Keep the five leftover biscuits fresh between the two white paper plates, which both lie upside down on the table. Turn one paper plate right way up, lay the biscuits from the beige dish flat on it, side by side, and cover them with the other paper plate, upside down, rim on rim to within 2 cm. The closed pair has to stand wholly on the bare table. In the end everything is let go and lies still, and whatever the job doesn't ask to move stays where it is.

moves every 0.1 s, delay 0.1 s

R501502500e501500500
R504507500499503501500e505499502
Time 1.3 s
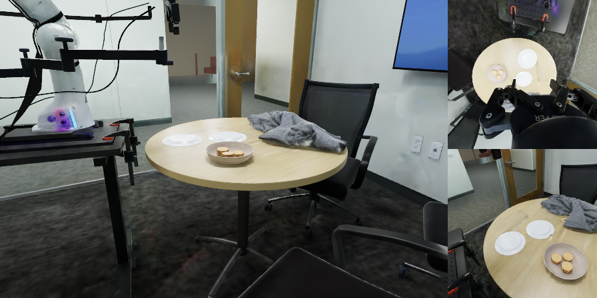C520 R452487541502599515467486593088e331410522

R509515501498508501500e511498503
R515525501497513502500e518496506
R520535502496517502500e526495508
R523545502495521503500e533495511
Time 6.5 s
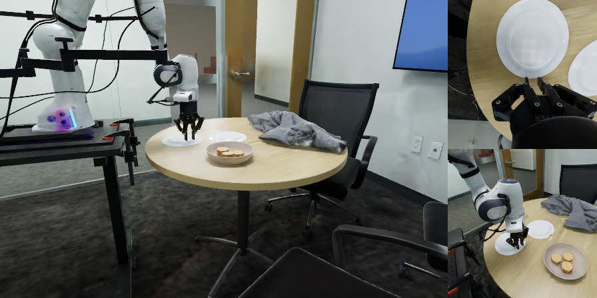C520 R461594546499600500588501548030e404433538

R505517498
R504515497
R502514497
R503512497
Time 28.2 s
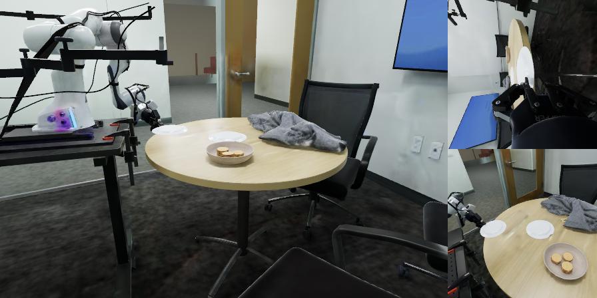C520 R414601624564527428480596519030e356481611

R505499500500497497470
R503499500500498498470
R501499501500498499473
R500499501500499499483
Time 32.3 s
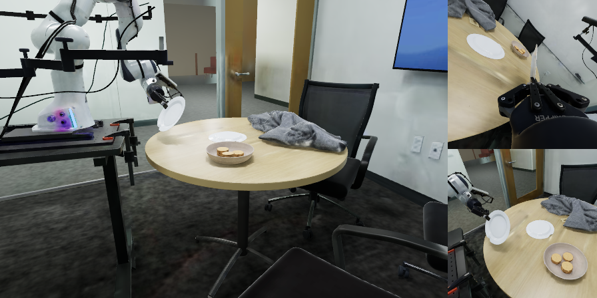C520 R430566587549535420453434442001e377438586

R509513483477484537499
R509515481485489524499
R509524478488491521499
R508526479490492519499
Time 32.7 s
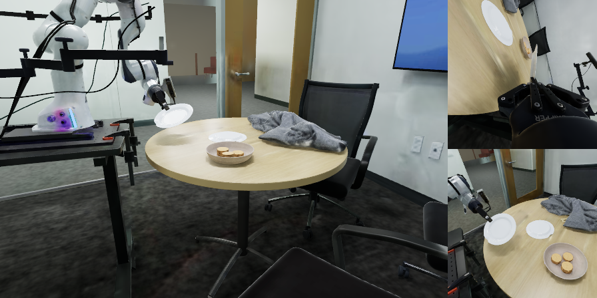C520 R432569584549537421489413452001e380438584

R508526481491492517499
R506518486492494513499
R506514487493495511499
R505512489493495510499
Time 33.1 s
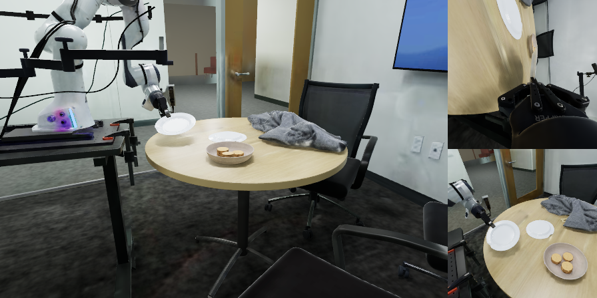C520 R434577580548539422504410457001e384441584

R506511490494495509499
R506510490494496509499
R506509490494496508499
R506507490495496507499
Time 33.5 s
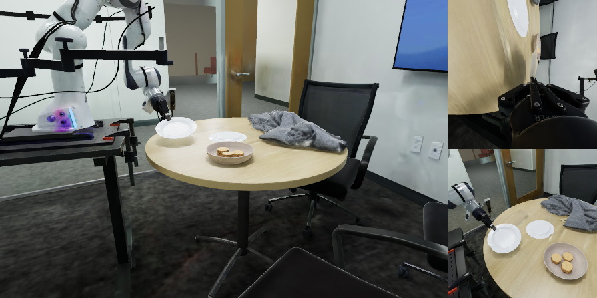C520 R434580578548541422512409460001e386443584

R506507491495496507499
R505507491495497507499
R505505491495497506499
R505503492495498504499
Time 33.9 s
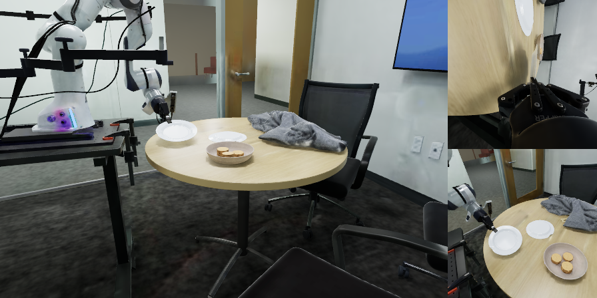C520 R435583576548542423518410461001e388444584

R505501494496498503499
R505499495496498502499
R505498496496498502499
R505498496496498502500
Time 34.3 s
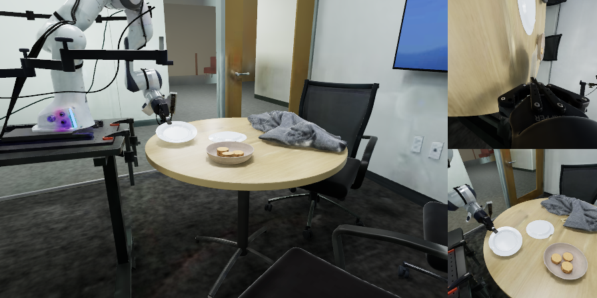C520 R435584576547543423519410462001e389444584

R505498496496498502499
R504498496496499502499
R503498496497499501499
R502498498
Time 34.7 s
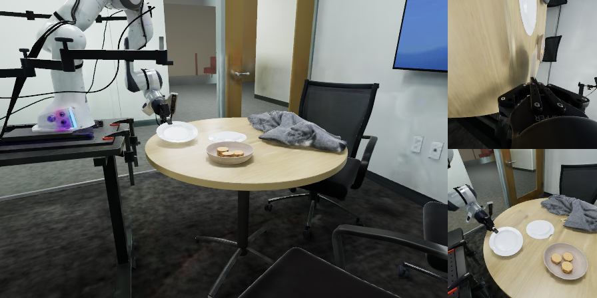C520 R436584575548542423522409464001e389445584

R501498499
hold
hold
hold
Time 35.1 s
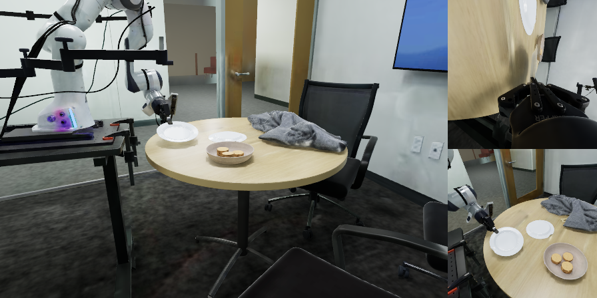C520 R436583574548541422522409465001e389445584

hold
R500500502
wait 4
R497510504
R495519507
R496521507
R497521505
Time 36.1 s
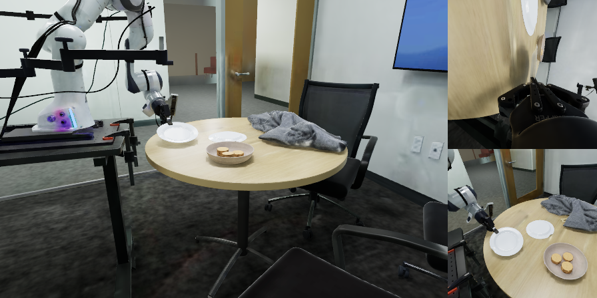C520 R436585575548541422523409466001e389447585

R499514503500501498519
R500508501501501498519
R500503501501501498517
R500500501501501497507
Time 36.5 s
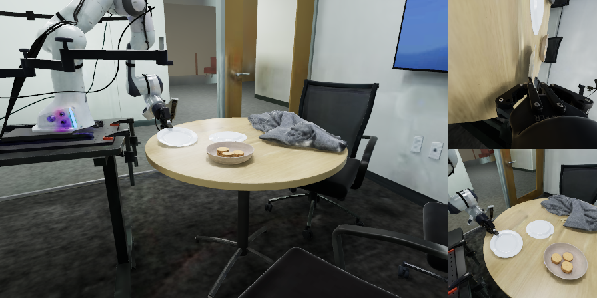C520 R435590576547541422524409467017e391451587

hold
hold
hold
hold
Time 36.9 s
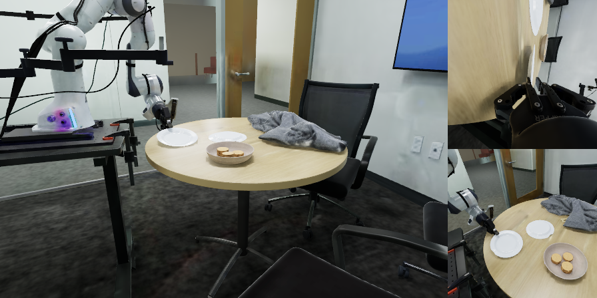C520 R435590577548541422522409466020e391451587

hold
hold
hold
R500505499506500504500
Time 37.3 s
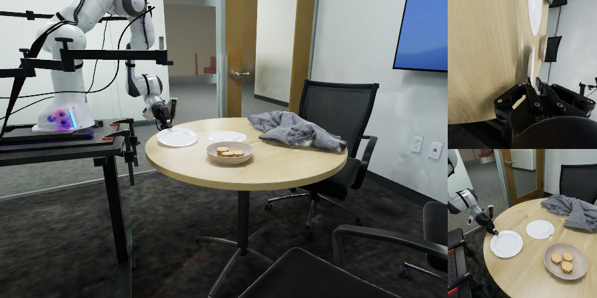C520 R435590577548540422521409466020e390451587

R499510500511500507500
R498514501516500511500
R498513500519500513500
R499508498515500510500
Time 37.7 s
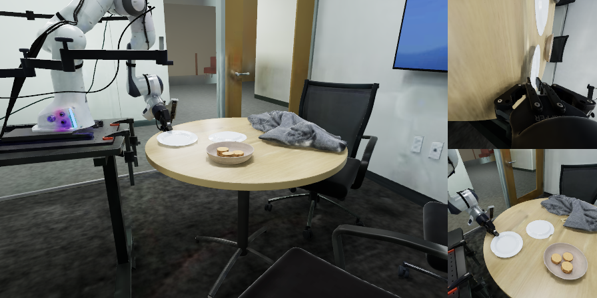C520 R435594578546549426525413458020e391450586

R499504498510499508500
R495501502506498505500
R492500507504497504500
R488498513503497504500
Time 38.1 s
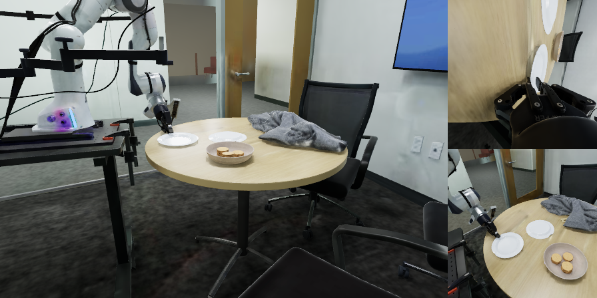C520 R435597577542557429528418450020e393447582

R486497518503498503500
R485493521503498503500
R485489523502499503500
R488468518507506502540
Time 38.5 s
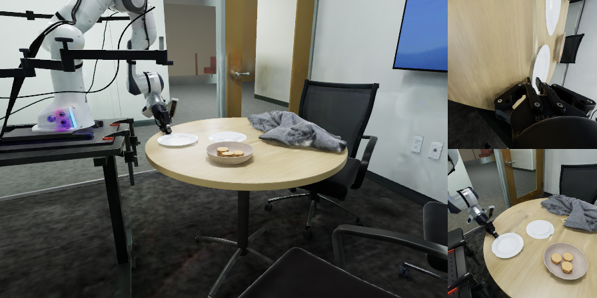C520 R432597581543559431530419450020e392447582

R492448512511512501540
R508437494515517500540
R520432475518519501531
R526444462518518502522
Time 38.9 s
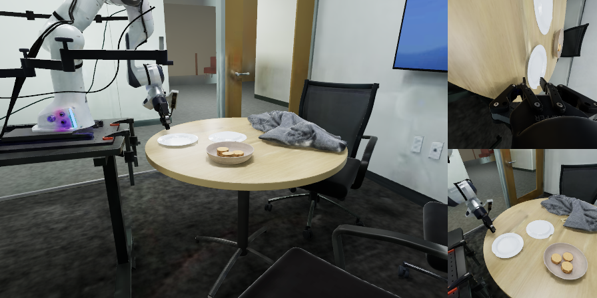C520 R432587586537564432522423440047e390439578

R526458456518517502512
R521471459516515502500
R519484462515513502500
R519492465515512502500
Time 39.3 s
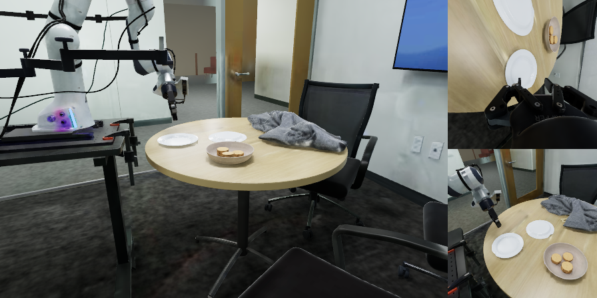C520 R443575574525573437508433426064e388427563

R522496466515512502500
R524498465515512501500
R527498465515512501500
R527498465515512501500
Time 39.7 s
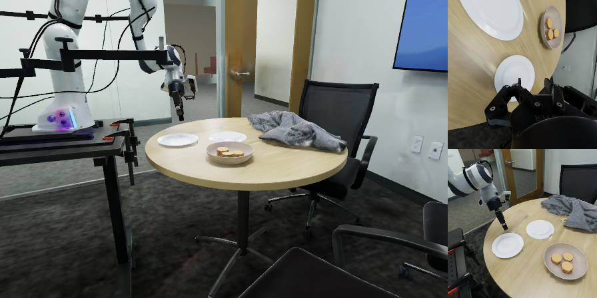C520 R451575563517580443497442418064e390425555

R518497477511508501500
R520497478511508500500
R524497479512509500500
R529498474514511500500
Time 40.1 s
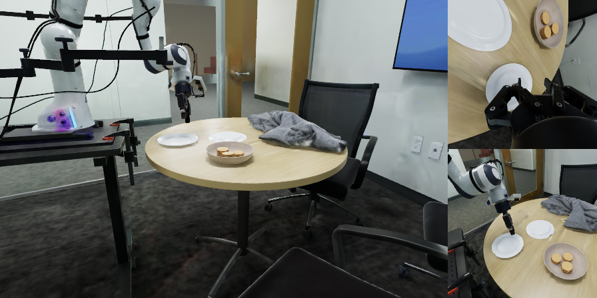C520 R458575554511585449487450414064e392425549

R525497479511508500500
R527499476511508499500
R528501476512508499500
R532503474514510499500
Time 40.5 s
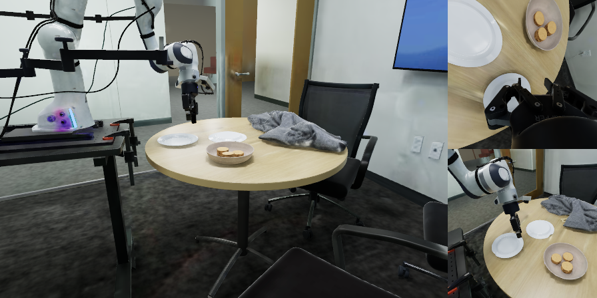C520 R465575546507590456477458412064e394425543

R526503479511507500500
R529504477511508499500
R531504476511509499500
R535504474513510499500
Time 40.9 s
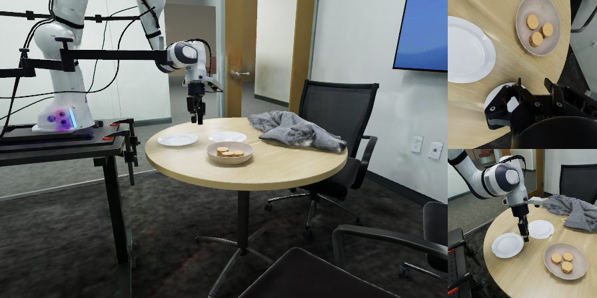C520 R472575538503593464467467412064e397426538

R529504479511507499500
R531504478511507498500
R532505478512508498500
R536504475513510498500
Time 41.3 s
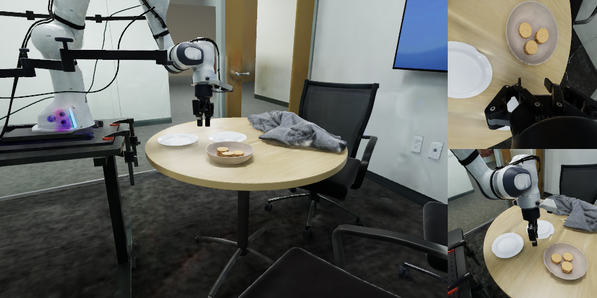C520 R480576529500596472457475413064e400428533

R530503481511507498500
R531509479512508498500
R531515480512510498500
R532518480513511497500
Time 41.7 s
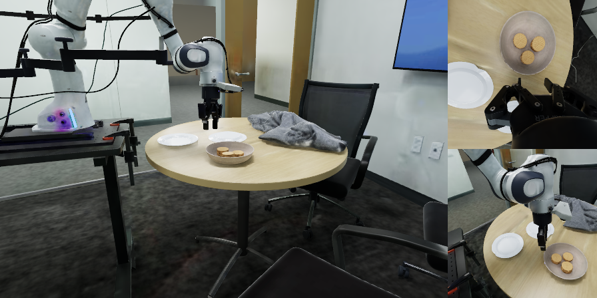C520 R487577522498598481448483416064e404432527

R529523483512509497500
R525524487511507497500
R521523492509506497500
R518519496508505497500
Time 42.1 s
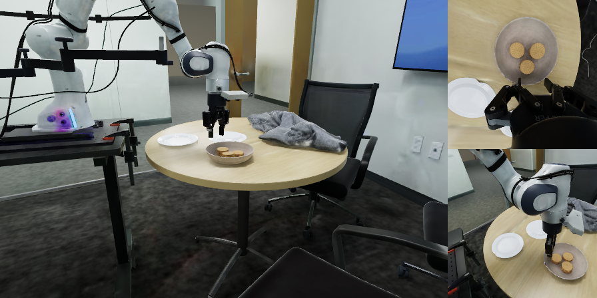C520 R492583516497599490439490422064e409438521

R516514498507504497500
R515510498507502497500
R514507498506502497500
R513506497506502497500
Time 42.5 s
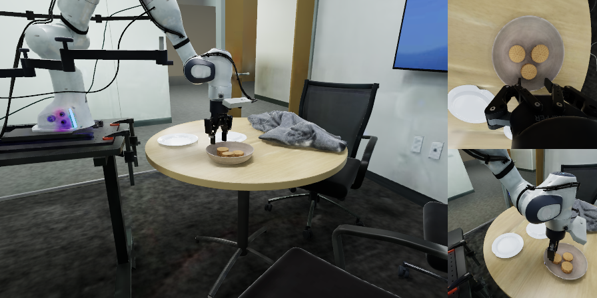C520 R494588515497600494435494424064e412442518

R512506497505502497500
R512506497505501497500
R511504498504500497500
R510502499504500497500
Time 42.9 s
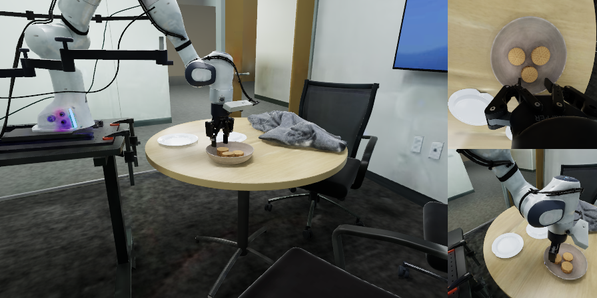C520 R495591514497600497433496426064e413444517

R509499499504499497500
R509498500503499497500
R508497500503499497500
R508497500503499497500
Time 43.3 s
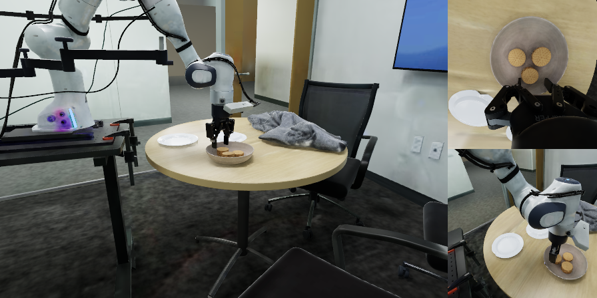C520 R496592514498600498432497426064e413445516

R506498499503499498500
R504499498
R502500499
hold
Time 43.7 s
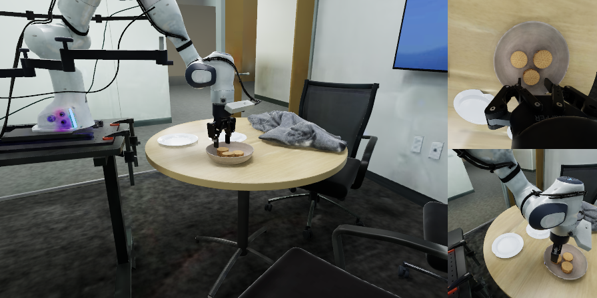C520 R498591514500600500433500426064e413445514

R500501502
R500500502
hold
hold
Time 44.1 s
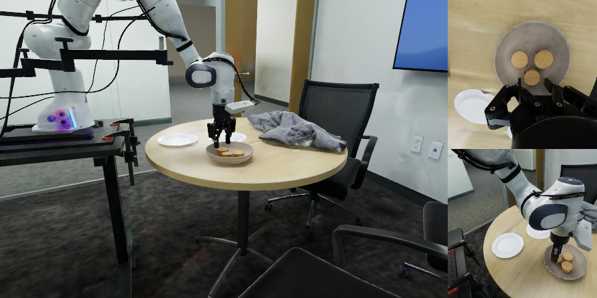C520 R498591514500600501433500426064e413446514

hold
R504505499
R508511498
R507513498
R505515499
R502511499
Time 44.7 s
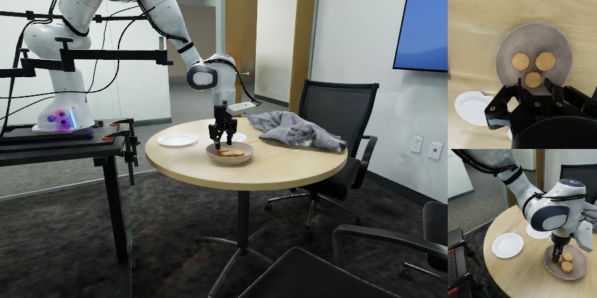C520 R499593514500600501433501426064e414448513

R500507499
R499502499
R498499499
R497498498
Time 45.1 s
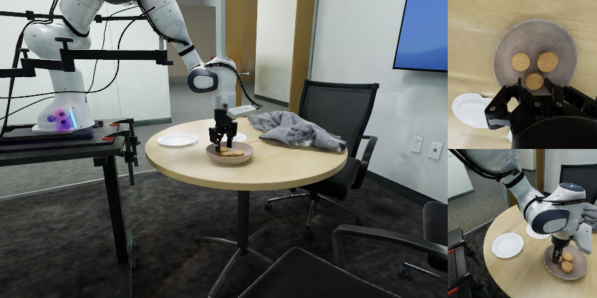C520 R499595514500600502433501426064e415449513

R496497499
R496497499498500500460
R496497499498500500460
R496497499498500500460
R496498499498500500460
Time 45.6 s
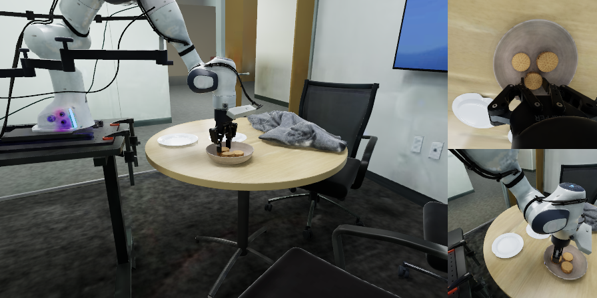C520 R499595514500600502433501426048e415449513

R496498498498500500460
R495498498498500500460
R495498498498500500460
R495498498
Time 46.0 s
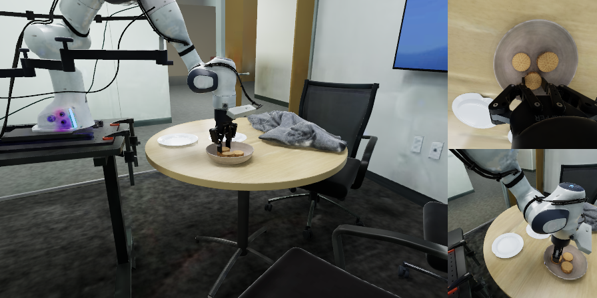C520 R499595514500600501433501426046e415449513

R496498498
R497498498
R499498499
R498492499
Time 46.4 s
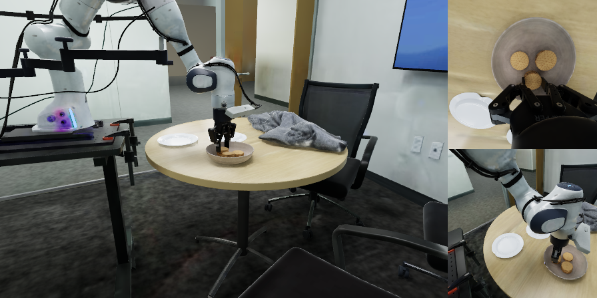C520 R498595514500600500433500426046e415448514

R497487500
R491472507500498500490
R486458514501497500490
R475463524501496500490
